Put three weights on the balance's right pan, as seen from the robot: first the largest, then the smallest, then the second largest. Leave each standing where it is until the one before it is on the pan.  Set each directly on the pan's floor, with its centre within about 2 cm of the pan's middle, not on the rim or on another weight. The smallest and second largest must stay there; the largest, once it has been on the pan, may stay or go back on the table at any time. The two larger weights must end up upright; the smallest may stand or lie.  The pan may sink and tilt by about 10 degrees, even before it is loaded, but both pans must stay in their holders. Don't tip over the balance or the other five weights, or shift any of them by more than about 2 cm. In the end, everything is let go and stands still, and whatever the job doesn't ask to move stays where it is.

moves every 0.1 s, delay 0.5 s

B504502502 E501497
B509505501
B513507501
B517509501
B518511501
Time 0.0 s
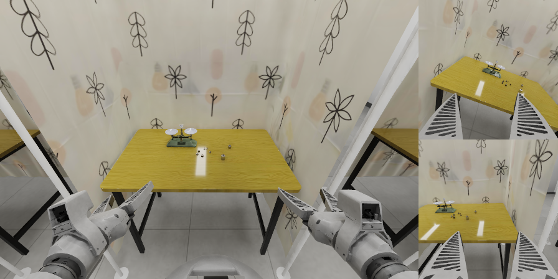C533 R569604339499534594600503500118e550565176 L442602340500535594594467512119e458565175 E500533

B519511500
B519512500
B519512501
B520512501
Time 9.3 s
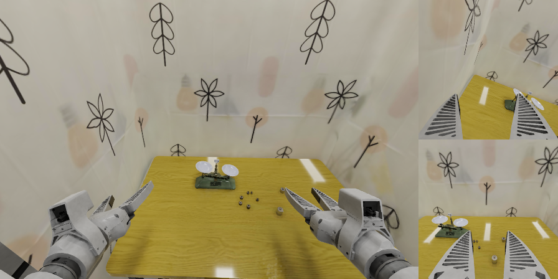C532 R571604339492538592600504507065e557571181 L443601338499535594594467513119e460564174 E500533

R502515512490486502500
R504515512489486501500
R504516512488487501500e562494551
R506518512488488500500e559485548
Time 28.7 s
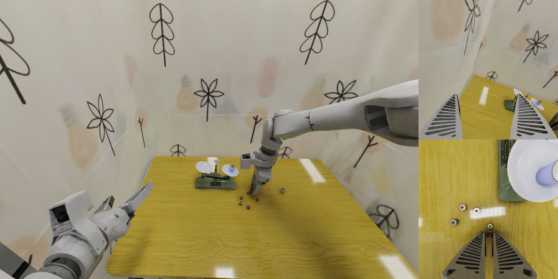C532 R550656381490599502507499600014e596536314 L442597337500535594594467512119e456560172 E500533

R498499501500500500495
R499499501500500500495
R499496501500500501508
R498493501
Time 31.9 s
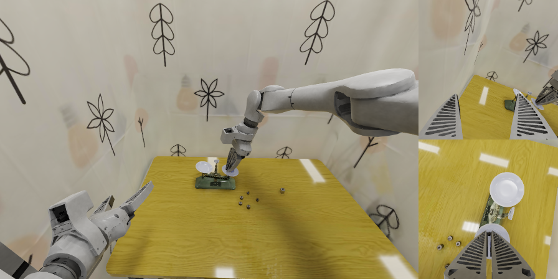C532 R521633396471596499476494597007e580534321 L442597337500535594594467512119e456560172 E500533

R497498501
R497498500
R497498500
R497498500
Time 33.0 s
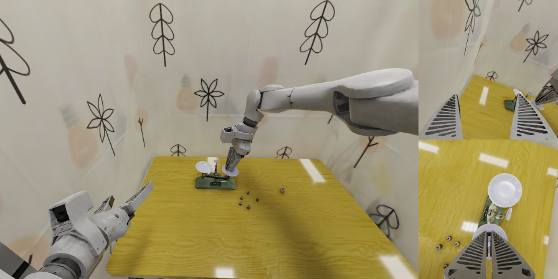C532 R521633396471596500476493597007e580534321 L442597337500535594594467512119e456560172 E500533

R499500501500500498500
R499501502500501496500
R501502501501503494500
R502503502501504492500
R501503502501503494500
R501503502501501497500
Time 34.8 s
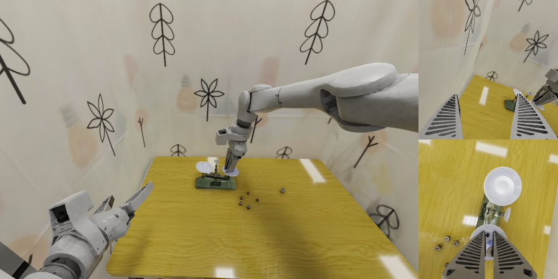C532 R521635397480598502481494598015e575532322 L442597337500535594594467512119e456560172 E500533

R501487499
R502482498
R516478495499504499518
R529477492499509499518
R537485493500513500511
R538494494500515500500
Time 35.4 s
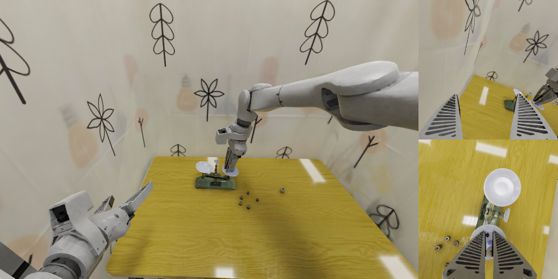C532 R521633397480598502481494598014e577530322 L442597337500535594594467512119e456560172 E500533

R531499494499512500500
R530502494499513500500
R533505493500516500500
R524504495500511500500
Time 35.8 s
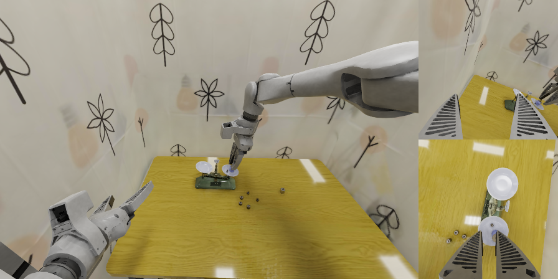C532 R529625394481598504491495599030e584523321 L442597337500535594594467512119e456560172 E500533

R524505495499511500500
R529507494499516500500
R534509492499519500500
R532509492499518500500
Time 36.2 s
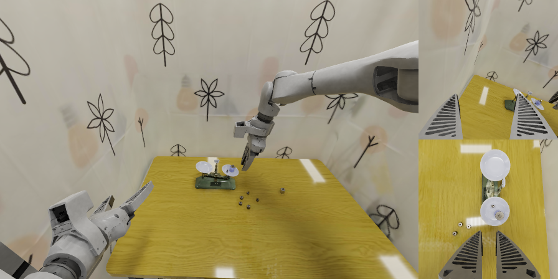C532 R542626392481598507512495599031e595521317 L442597337500535594594467512119e456560172 E500533

R532511492499518500500e518515487
R532512492499518500500e517518486
R534518488498519500500
R534518489498518501500
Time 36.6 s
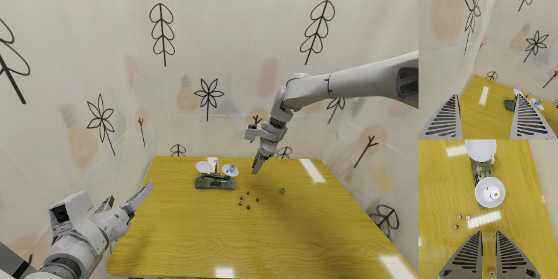C532 R553629390483598509532496595031e602522312 L442598337500535594594467512119e456560172 E500533

R521510493499510501500
R520511494499510500500
R523513494499513500500
R523513493499512500500
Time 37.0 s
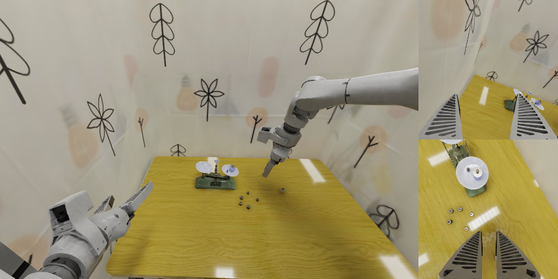C532 R566633387486598513555497583031e608526308 L442598337500535594594467512119e456560172 E500533

R520512495500509500500
R517511496500507500500
R514510496499506500500
R512508498499505500500
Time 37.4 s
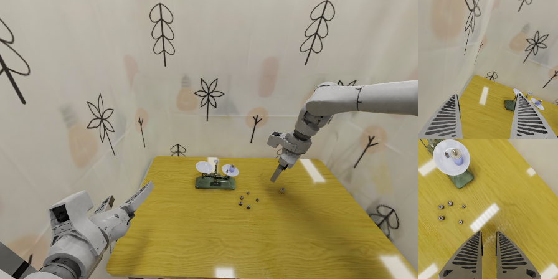C532 R576638385488598514569498572031e612530304 L442598337500535594594467512119e456560172 E500533

R509507498500505500500
R506504499500503500500
R505504498
R504504499500501501500
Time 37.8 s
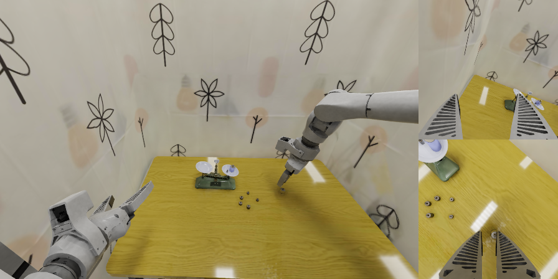C532 R583642383489598515576499565031e614533301 L442598337500535594594467512119e456560172 E500533

R505505500
R505506499500502500500
R505506499
R504505499
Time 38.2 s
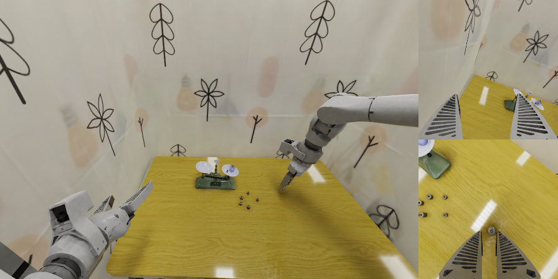C532 R585644382490598515579499561031e615534300 L442598337500535594594467512119e456560172 E500533

R501502501
hold
hold
hold
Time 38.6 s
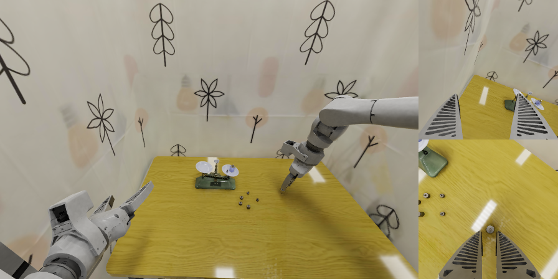C532 R587646382490598515580499560031e615535299 L442598337500535594594467512119e456560172 E500533

hold
hold
hold
hold
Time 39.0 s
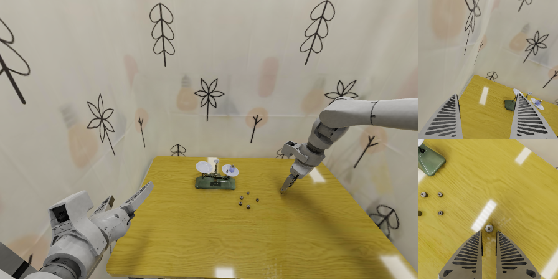C532 R588647382490598515580499559031e615535299 L442598337500535594594467512119e456560172 E500533

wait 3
R498503503
R496507506
R496510505
R498510502
R499509500
R500507500
R500504500
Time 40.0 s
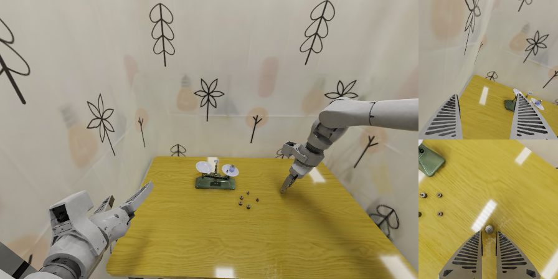C532 R587648383490598515580499559031e615536300 L442598337500535594594467512119e456560172 E500533

R500504499
R500506499
R501506500
R501505500
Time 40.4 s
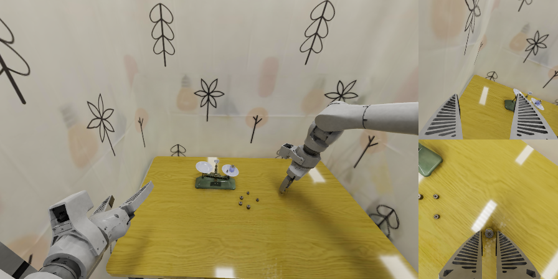C532 R586651384490598515580499559031e613537301 L442598337500535594594467512119e456560172 E500533

R501504499
R501503499
R502502500
R502501500
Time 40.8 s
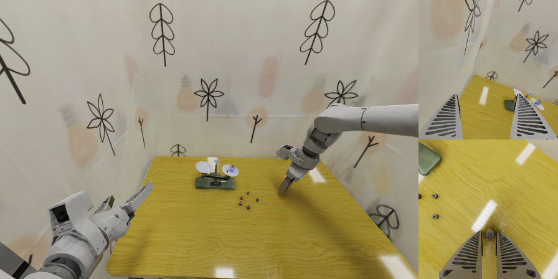C532 R586653384490598515580499560031e613538301 L442598337500535594594467512119e456560172 E500533

hold
hold
hold
hold
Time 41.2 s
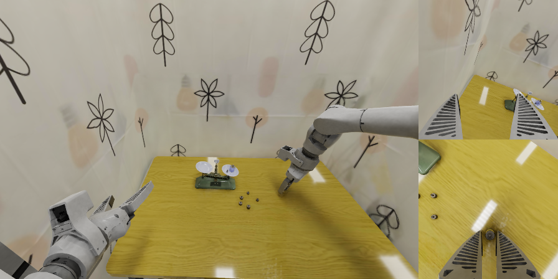C532 R586654384490598515580499559031e613539301 L442598337500535594594467512119e456560172 E500533

hold
R501501500500500499495
R500501499500500500495
R499501498499500500494
R499501498499500500494
R500501498499500500494
R501501498500501500494
R501501498500501500494
R500501497499500500494
R499501498499500500495
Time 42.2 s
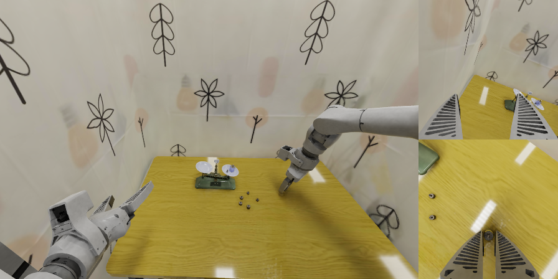C532 R586654384490598516580499560022e612539301 L442598337500535594594467512119e456560172 E500533

R499501498499500500507
R499498498
R499495498
R498489498
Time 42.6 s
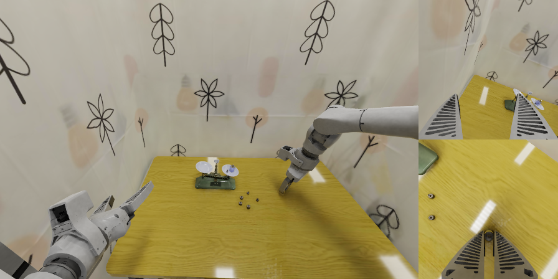C532 R586654385490598516580498559019e612539301 L442598337500535594594467512119e456560172 E500533

R496483499
R484477502500503502500
R472472505500505503500
R467476505499506503500
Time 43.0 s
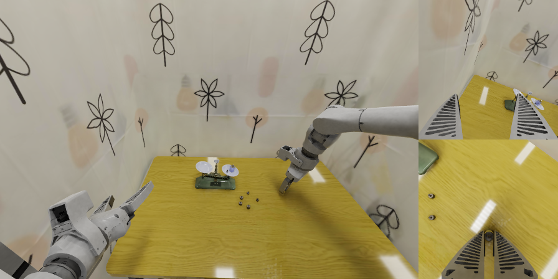C532 R586653384491598515580498559019e612538302 L442597337500535594594467512119e456560172 E500533

R465481504499506503500
R468485504499506503500
R468489503499507503500
R467490503499508504500
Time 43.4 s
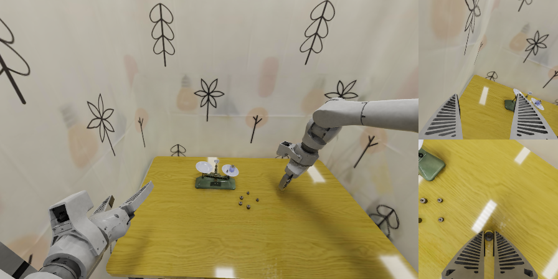C532 R581645385490598515583500556019e612536303 L442598337500535594594467512119e456560172 E500533

R467491502499507504500
R467491503499507503500
R465491504499508504500e488495510
R465492505499507504500e489494509
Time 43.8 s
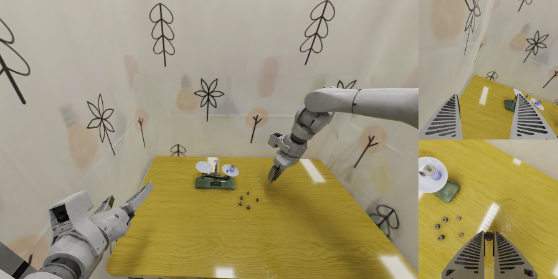C532 R568638387487598516588504548019e608535307 L442598337500535594594467512119e456560172 E500533

R467489508500507503500
R465490507500507503500
R468493506500506503500
R480496504500504502500
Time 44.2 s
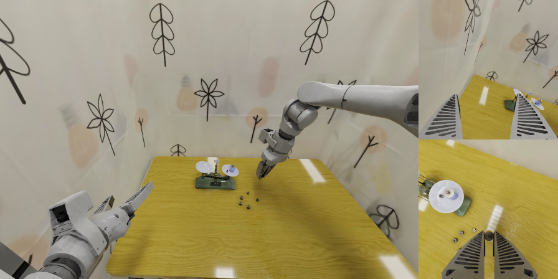C532 R554635388483597516592510537019e603536310 L442598337500535594594467512119e456560172 E500533

R483497503499503501500
R482497502499503502500
R482498502500503502500
R486499501
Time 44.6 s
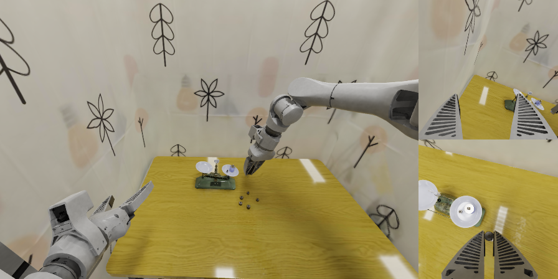C532 R541631390481597518595514528019e599535313 L442598337500535594594467512119e456560172 E500533

R486500499
R489500499499501501500
R492500500
R493500500
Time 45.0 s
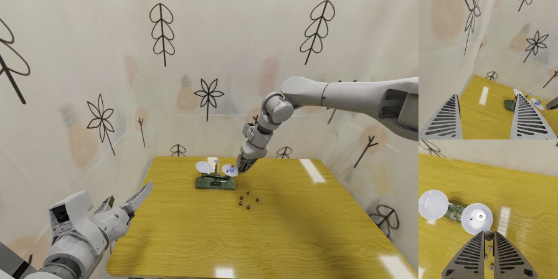C532 R535630392480596519596516524019e596535315 L442598337500535594594467512119e456560172 E500533

R493500499
R493501499499501501500
R493501500
R494501500
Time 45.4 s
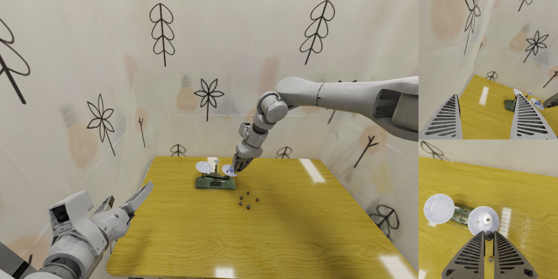C532 R531630392479596519596516523019e594535315 L442598337500535594594467512119e456560172 E500533

R497500499
R498500499
R499501499
hold
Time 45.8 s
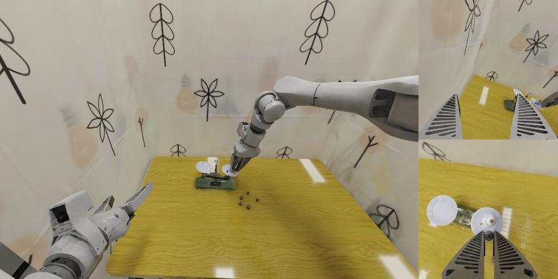C532 R528630393479596518596517522019e593535316 L442598337500535594594467512119e456560172 E500533

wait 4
R499502500502502501500
R499504501503503501500
R499505500504504501500
R499505502505504501500
R499505502504503501500
R499503503
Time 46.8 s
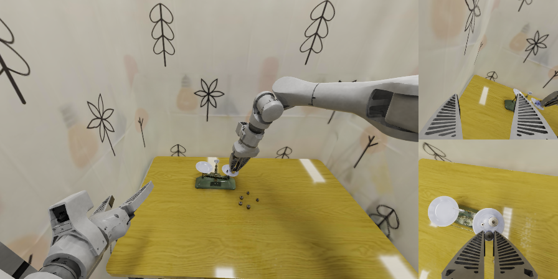C532 R527630393479596520596517521019e593536316 L442598337500535594594467512119e456560172 E500533

R499502503
R499502504
R498502503
R498501502
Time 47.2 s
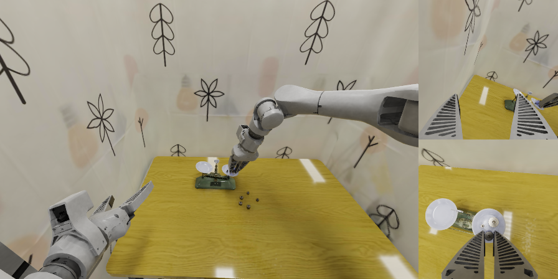C532 R527633393478594525597518517019e597538313 L442598337500535594594467512119e456560172 E500533

R498500501501500500514
R499500501501499500508
hold
hold
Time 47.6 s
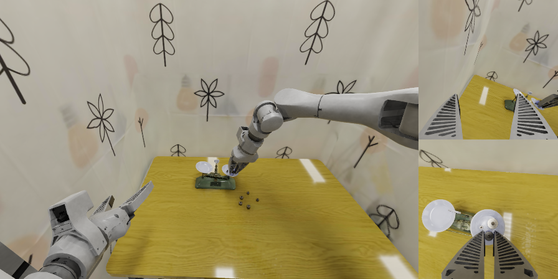C532 R527634394479594526597517516019e598539313 L442598337500535594594467512119e456560172 E500533

hold
hold
R500496500
R501493499
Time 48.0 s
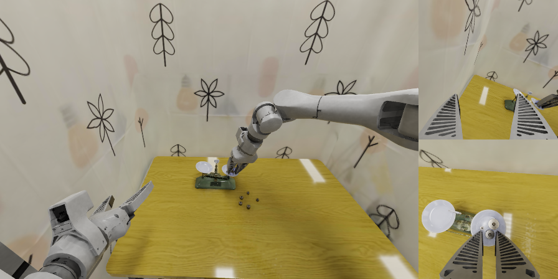C532 R526634394479594527597517517027e598539313 L442598337500535594594467512119e456560172 E500533

R502486497
R503479495
R506468489501498497540
R509460482502496493540
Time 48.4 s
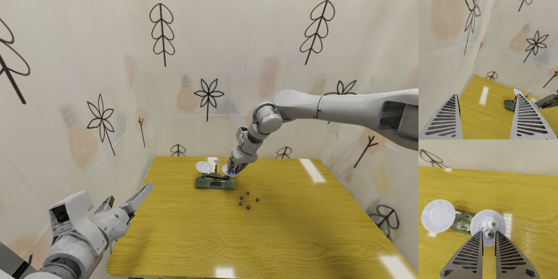C532 R526634394479594527597517517027e598539312 L442598337500535594594467512119e456560172 E500533

R507462475504494490540
R506468469505493489540
R504482477503495493540e509472497
R502493489501498497529e505474499
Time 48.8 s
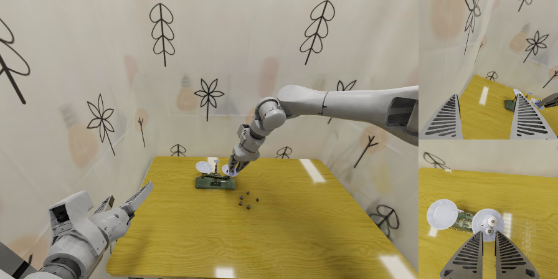C532 R529627391480594527597515518044e601536311 L442598337500535594594467512119e456560172 E500533

R499489499502500499514
R497493496501499499505
R501498493
R502499494e501480499
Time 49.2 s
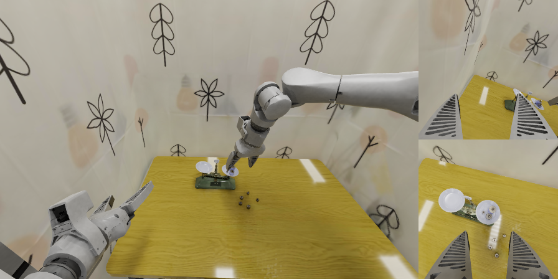C532 R532617379491595529596501527106e605528310 L442598337500535594594467512119e456560172 E500533

R501500496e500481500
R497491503
R497496500
R498499499
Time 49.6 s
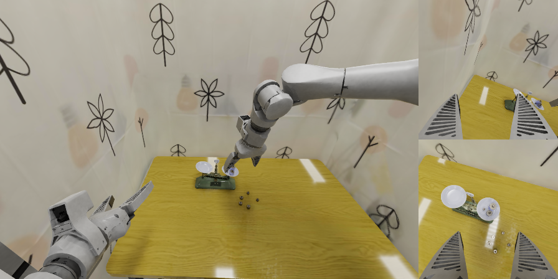C532 R531614378491595531596500528118e606522309 L442598337500535594594467512119e456560172 E500533

hold
hold
hold
hold
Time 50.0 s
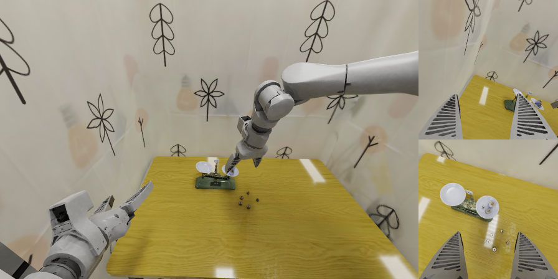C532 R532614378492595531596499528118e607519309 L442598337500535594594467512119e456560172 E500533

hold
hold
hold
hold
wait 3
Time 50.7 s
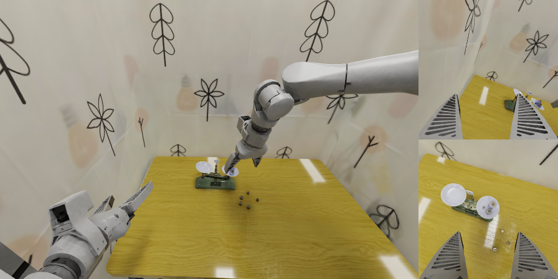C532 R531614378492595531596499527118e607518309 L442598337500535594594467512119e456560172 E500533

hold
hold
hold
hold
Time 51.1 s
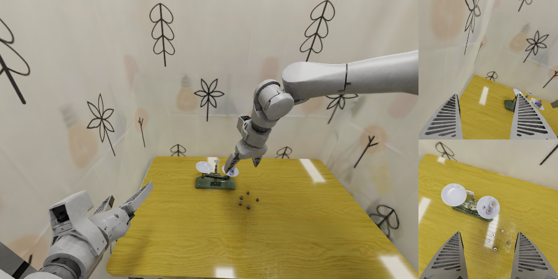C532 R531614377492595531596499528118e607518309 L442598337500535594594467512119e456560172 E500533

hold
hold
hold
hold
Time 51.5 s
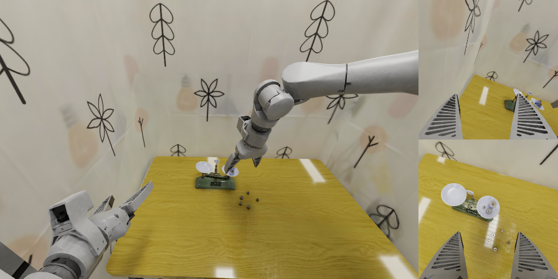C532 R531614377492595531596499528118e607518309 L442598337500535594594467512119e456560172 E500533

done
